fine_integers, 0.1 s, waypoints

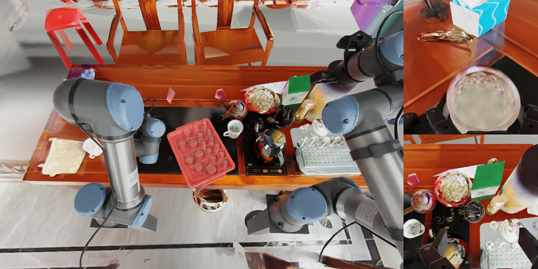R 374 -439 1175, 49 0 -87, 2 -100 0, 87. L 439 363 798, 50 61 -62, 77 -63 0, 78. Camera -148 -35 1745, 48 3 -88, 3 -100 -2
37364,-43927,117485,-30406,-275,-7872,8700,43891,36266,79751,-22886,-10838,-11105,7823

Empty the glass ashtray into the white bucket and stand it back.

37365,-43927,117487,-30406,-275,-7872,8703,43891,36266,78551,-22891,-10850,-11122,3722
